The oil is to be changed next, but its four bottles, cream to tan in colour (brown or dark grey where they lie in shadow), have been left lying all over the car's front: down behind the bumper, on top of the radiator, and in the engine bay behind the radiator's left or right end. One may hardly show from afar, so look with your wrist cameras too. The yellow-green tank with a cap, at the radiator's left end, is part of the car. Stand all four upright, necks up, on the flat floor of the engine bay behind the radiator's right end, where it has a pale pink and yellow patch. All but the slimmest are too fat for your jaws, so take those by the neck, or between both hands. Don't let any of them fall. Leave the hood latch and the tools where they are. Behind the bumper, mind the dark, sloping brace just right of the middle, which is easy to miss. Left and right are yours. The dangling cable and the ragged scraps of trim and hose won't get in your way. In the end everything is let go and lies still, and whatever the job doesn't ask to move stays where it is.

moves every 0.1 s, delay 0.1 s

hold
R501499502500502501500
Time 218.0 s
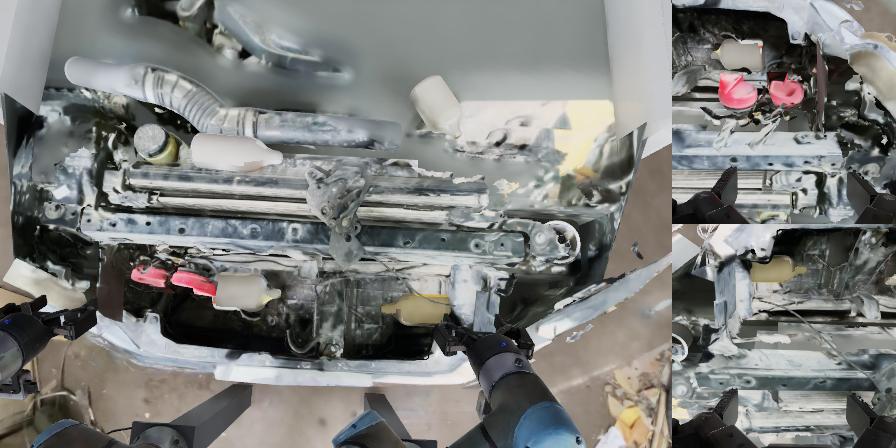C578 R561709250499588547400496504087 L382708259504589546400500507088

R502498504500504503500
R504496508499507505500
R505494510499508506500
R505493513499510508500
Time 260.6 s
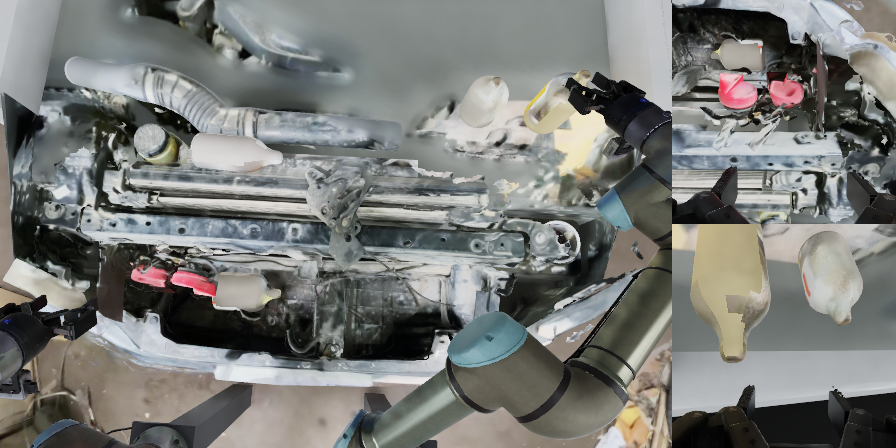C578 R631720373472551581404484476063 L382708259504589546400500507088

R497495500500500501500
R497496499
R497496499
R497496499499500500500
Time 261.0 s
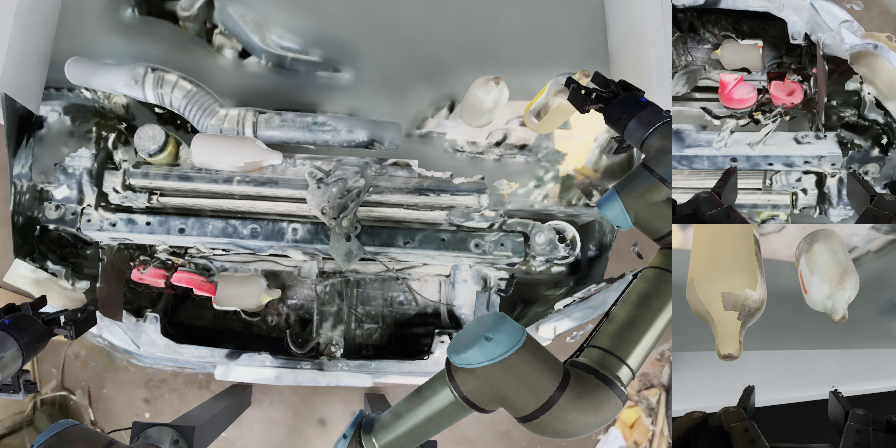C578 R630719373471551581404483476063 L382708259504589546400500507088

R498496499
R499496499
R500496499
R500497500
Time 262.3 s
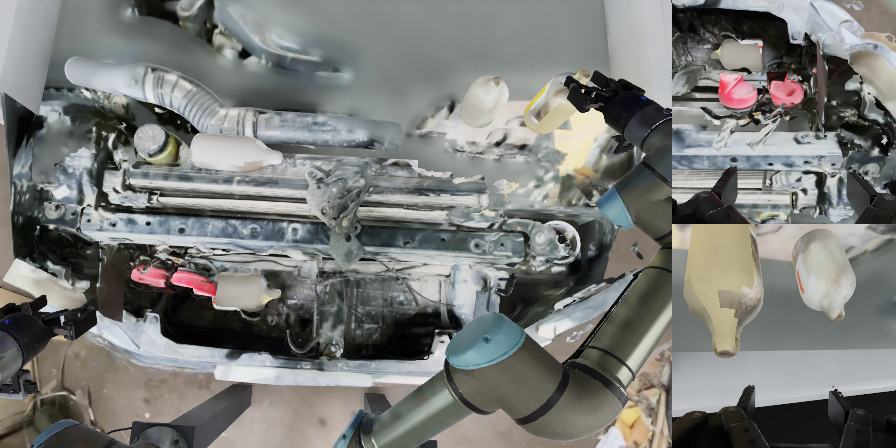C578 R628718373471551581404482477063 L382708259504589546400500507088

R413488495492499513500
R387487487489499517500
R366486476486498519500
R349488461482499521500
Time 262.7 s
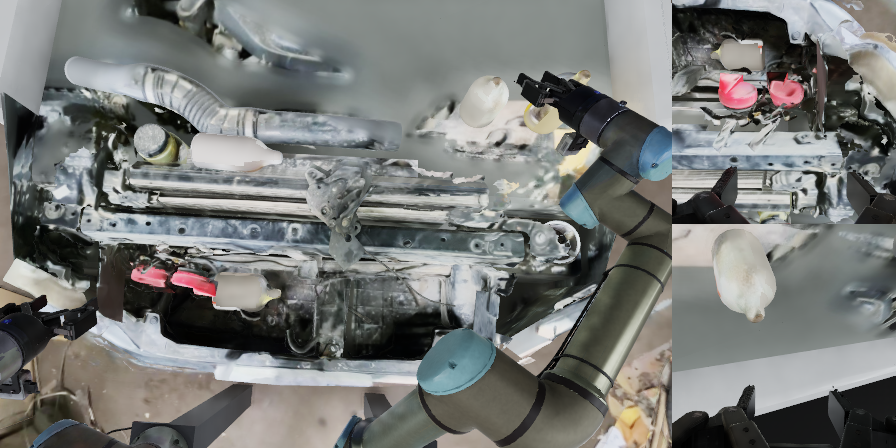C578 R596713370461554575409464478063 L382708259504589546400500507088

R400493471487499513500
R395496459486500514500
R378500441482499516500
R391500446484499514500
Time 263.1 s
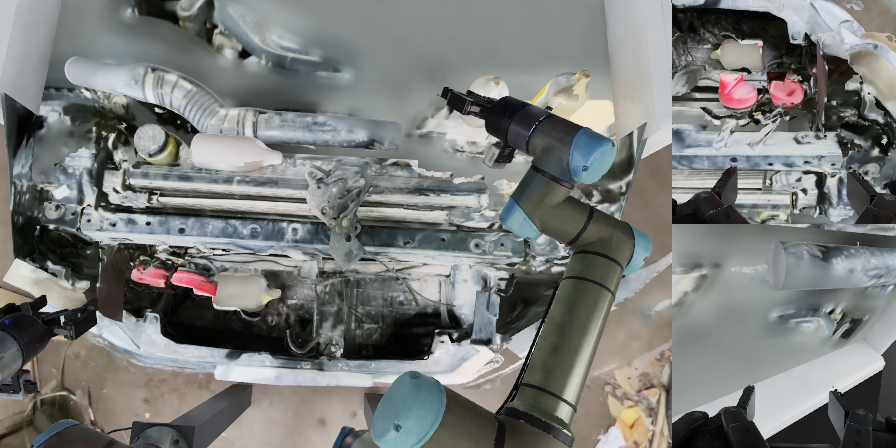C578 R544710353447558562421440488063 L382708259504589546400500507088

R395503435483499512500
R386510415479500513500
R399509423481500511500
R411513417481501510500
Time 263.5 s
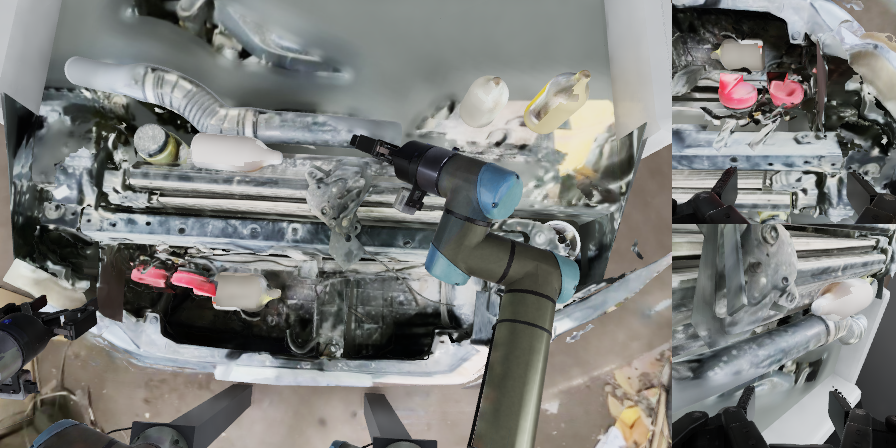C578 R504712325437562547432427504063 L382708259504589546400500507088

R408520399478501509500
R419518410481500508500
R433521409481500506500
R437528398479501506500
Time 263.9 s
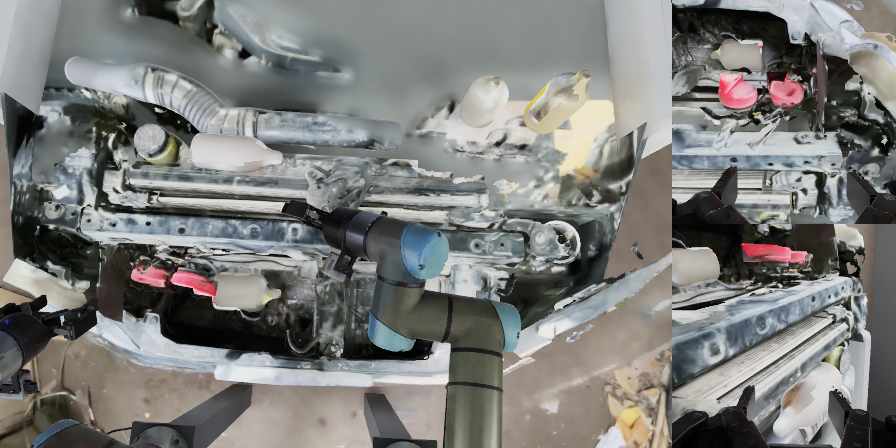C578 R480717298432565534438424519063 L382708259504589546400500507088

R444524409482501505500
R458525416484501503500
R463529413483501502500
R457538387478501502500
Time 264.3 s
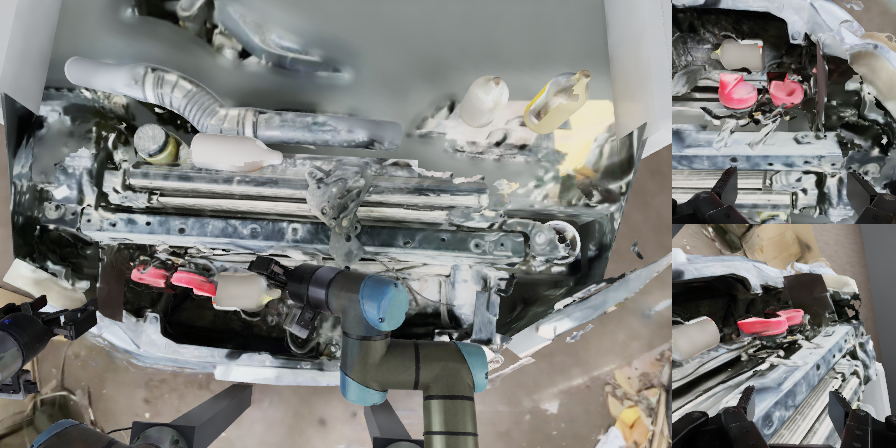C578 R461726265429567520442427537063 L382708259504589546400500507088

R471532409482501501500
R481526432486501500500
R490517459492500500500
R496509482496500500500
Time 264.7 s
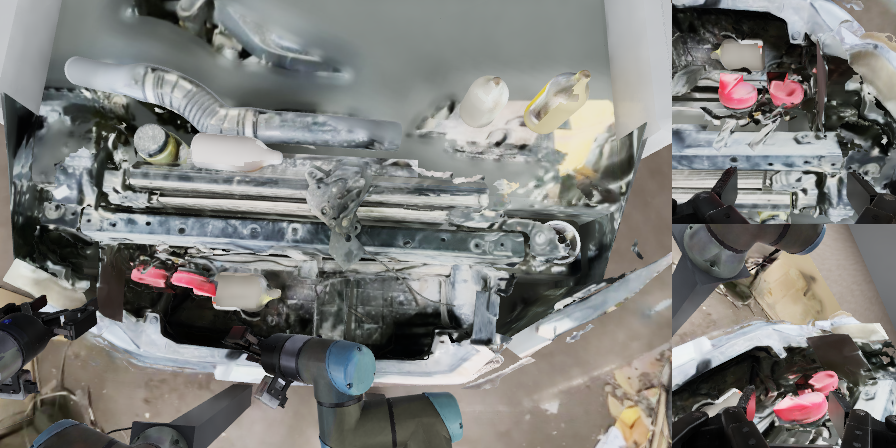C578 R451737234428569507444436552063 L382708259504589546400500507088

R499503496
hold
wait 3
R500503502499501499500
R500511508497503497500
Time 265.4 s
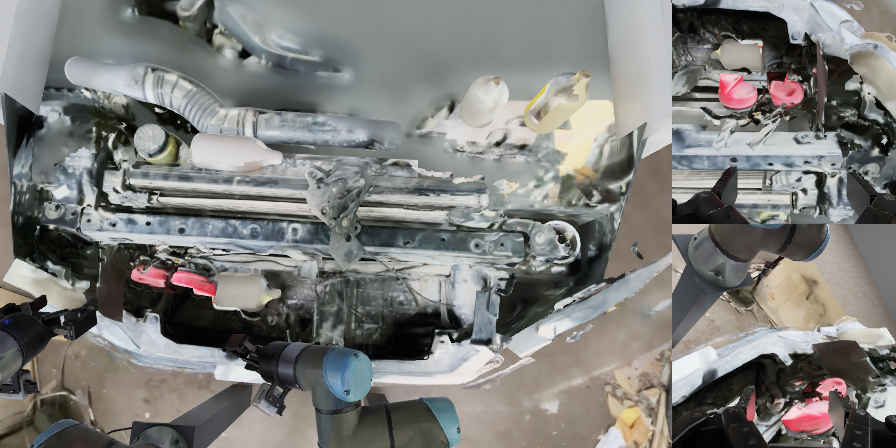C578 R450738231428569505444437554063 L382708259504589546400500507088

R501522518494505495500
R501535528491508492500
R502548536489512490500
R502560541487515488500
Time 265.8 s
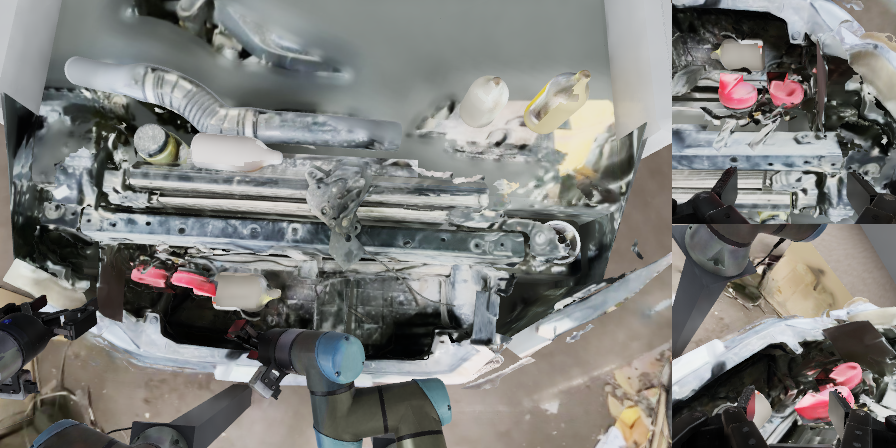C578 R450749240435576504444448565063 L382708259504589546400500507088

R502571544486518487500
R501580545486519485500
R501589543487521484500
R502595539489522484500
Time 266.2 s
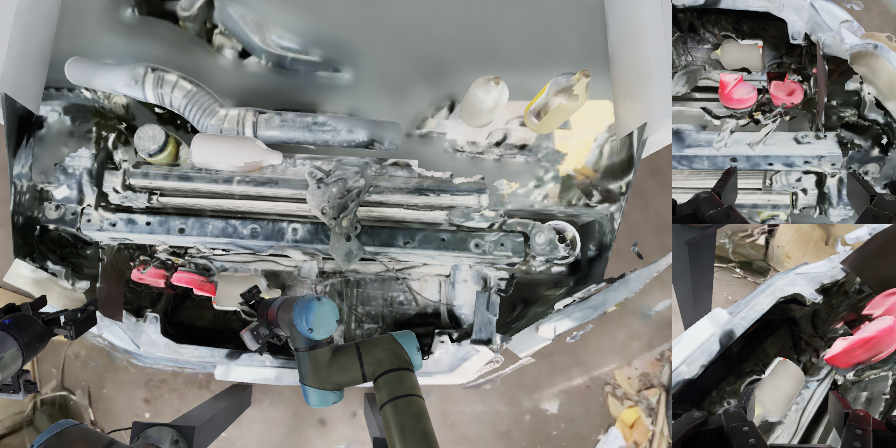C578 R451773254448586504453468582063 L382708259504589546400500507088

R503599534491524484500
R504601527493524484500
R505599520494524485500
R507594513496522486500
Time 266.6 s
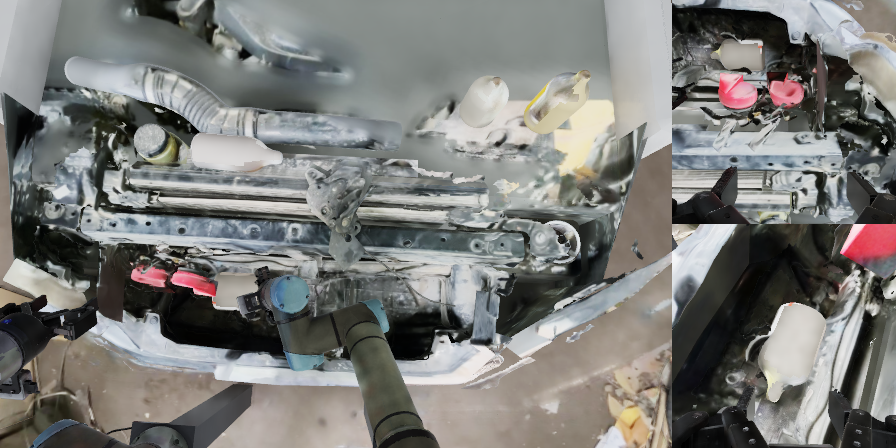C578 R452813267471595507478487597063 L382708259504589546400500507088

R507585508498521488500
R508575503499518489500
R507562500500515492500
R507546498500511494500
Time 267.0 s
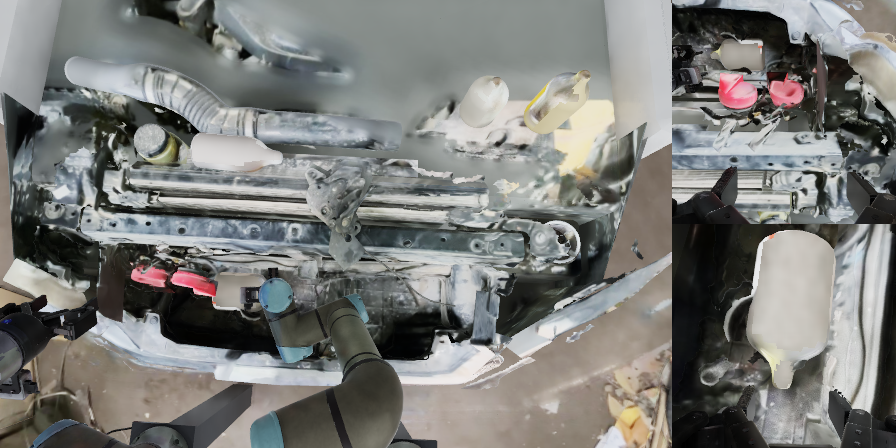C578 R454839269485598509498490599063 L382708259504589546400500507088

R504528498501507496500
R502512499500503498500
R500503500
hold
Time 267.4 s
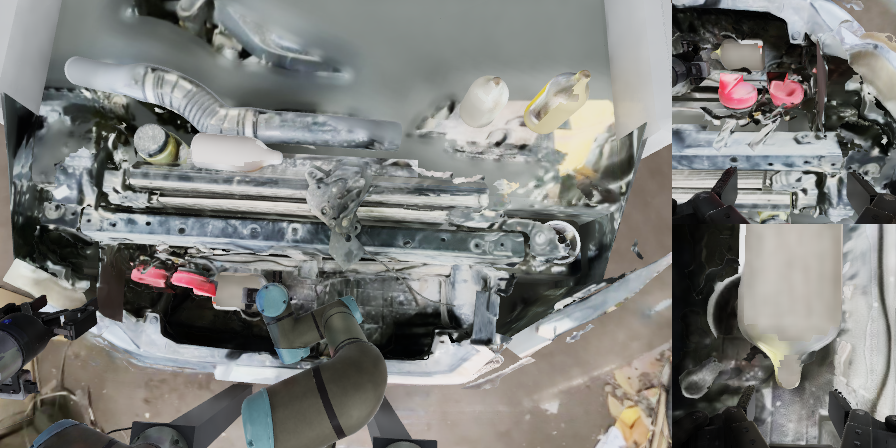C578 R456849268490599511506490599063 L382708259504589546400500507088

hold
hold
R498517503
R493550506
R491564505
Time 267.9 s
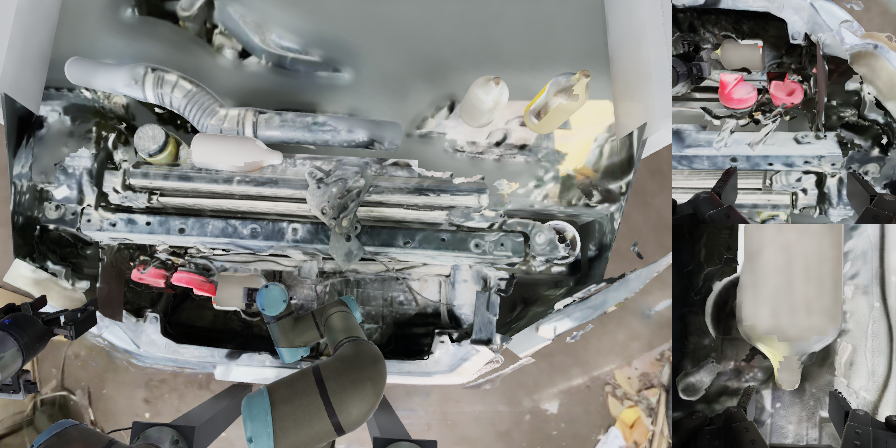C578 R455852269490599511506490599063 L382708259504589546400500507088

R493543501
R498513499
hold
hold
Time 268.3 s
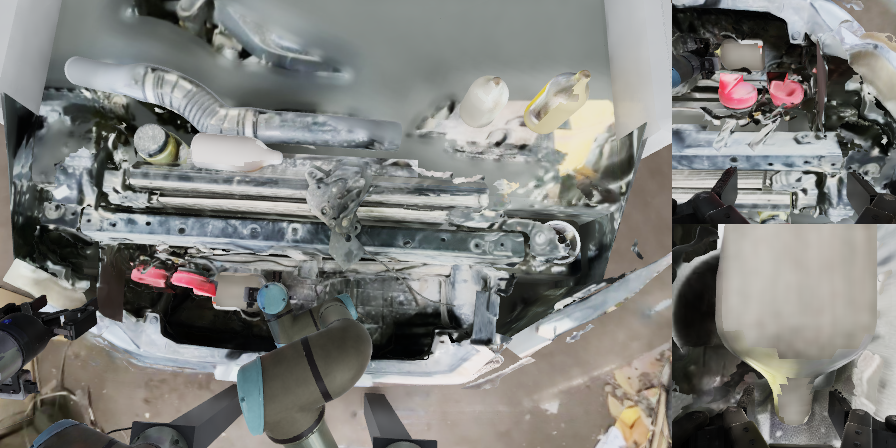C578 R453866270490599511506490599063 L382708259504589546400500507088

hold
R500500500500500500460
R500500500500500500460
R500500500500500500460
R500500500500500500460
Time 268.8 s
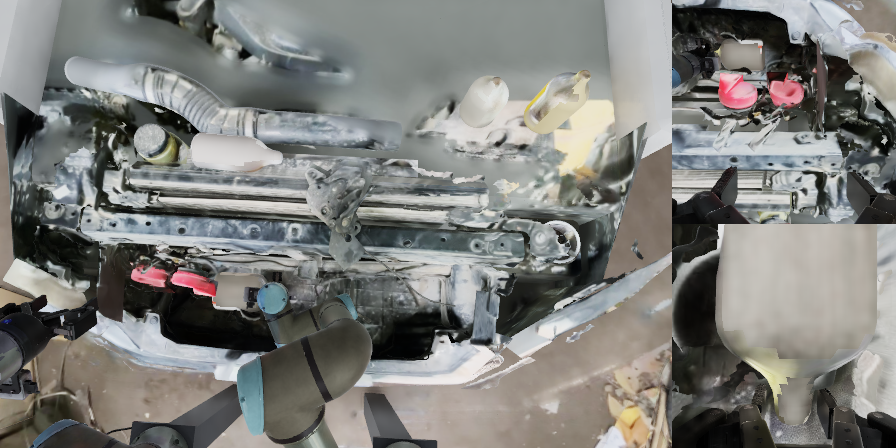C578 R453866270490599511506490599040 L382708259504589546400500507088

R500500500500500500465
R500500500500500500466
R500500500500500500466
hold
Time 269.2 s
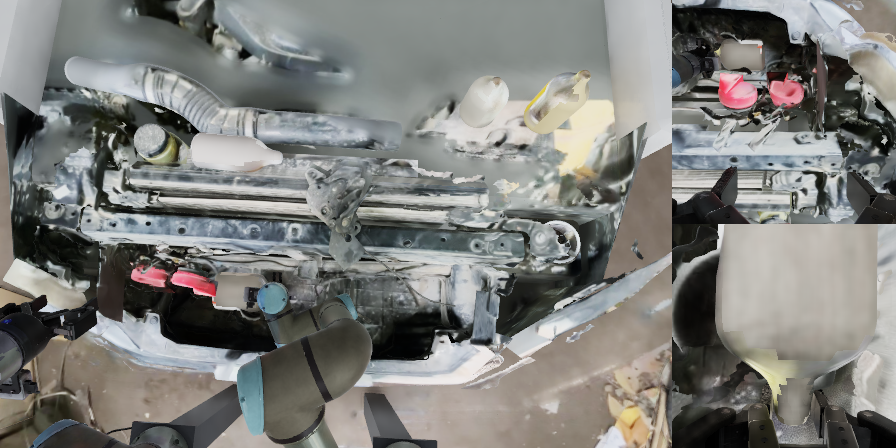C578 R453866270490599511506490599034 L382708259504589546400500507088

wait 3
R503488498500499499490
R506476497
R511461495500498495490
R514456495500498492490
R518456494500497486490
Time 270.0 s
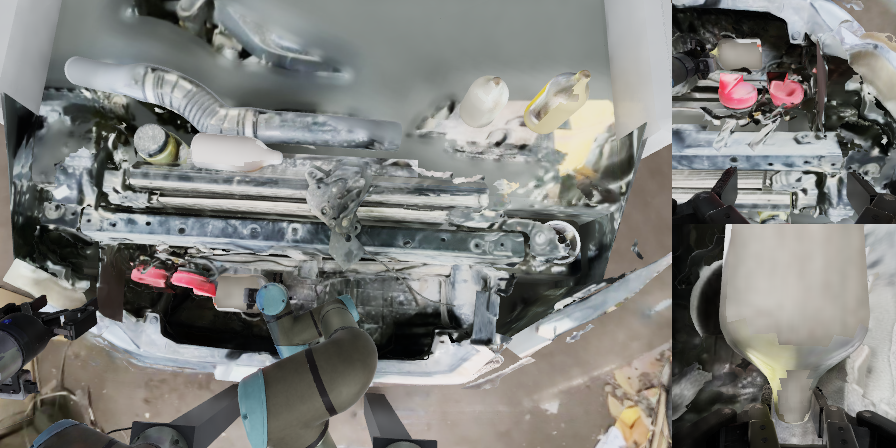C578 R457854268495599510503490599033 L382708259504589546400500507088

R520459493500497482490
R522467494501497479490
R522470496502497478490
R521478496502497479490
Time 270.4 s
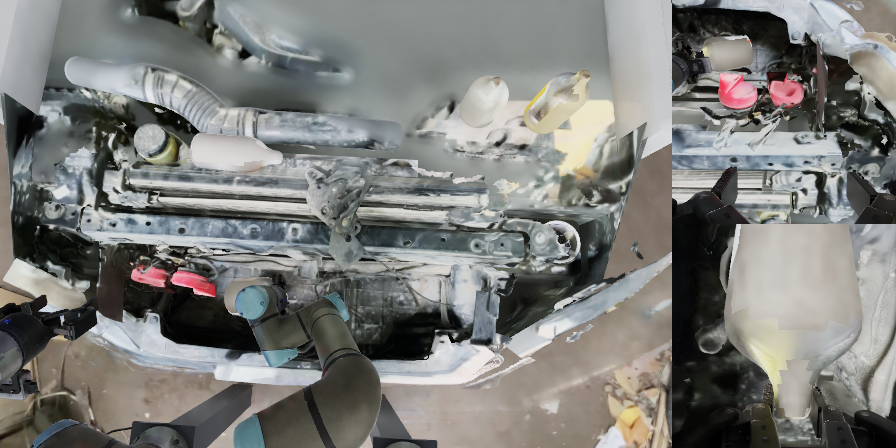C578 R465842265520597511497489599031 L382708259504589546400500507088

R519480495502497479490
R515485494502497482490
R512486495502497484490
R508488495501498487490
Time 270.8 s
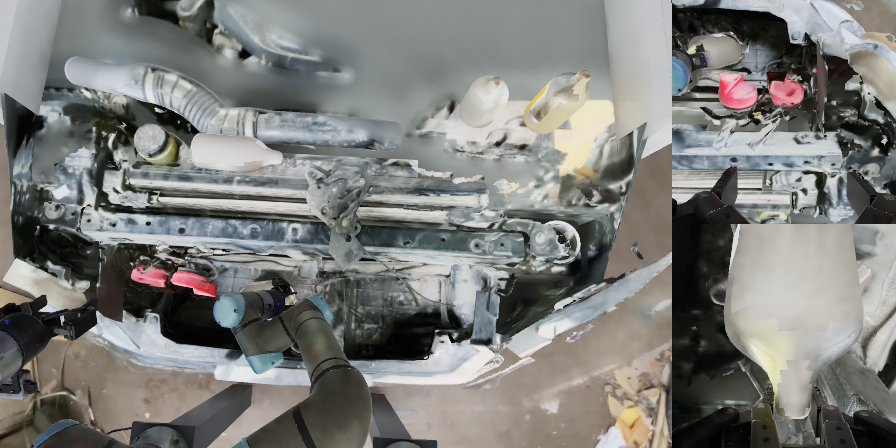C578 R471836263542590514490489599030 L382708259504589546400500507088

R506488496501498489490
R503489497501499492490
R503491498501499494490
R502488499501499494490
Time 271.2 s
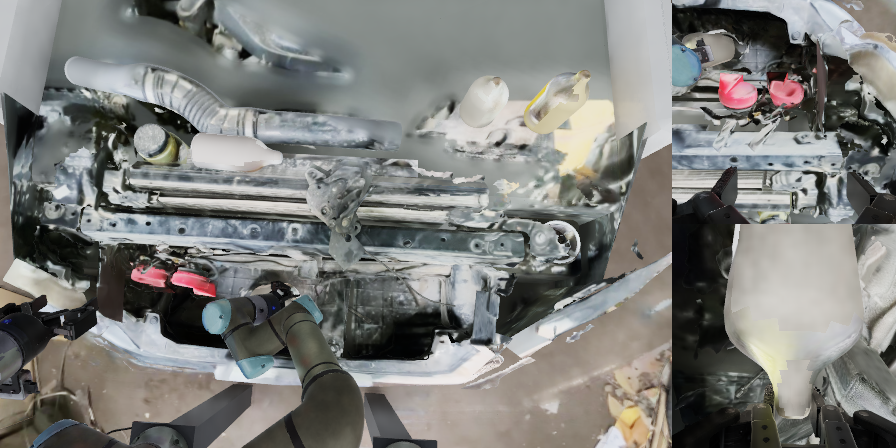C578 R473833262551584516487489599030 L382708259504589546400500507088

R502486497501498492490
R501476496501497489490
R501469495500496487490
R500454495499496486490
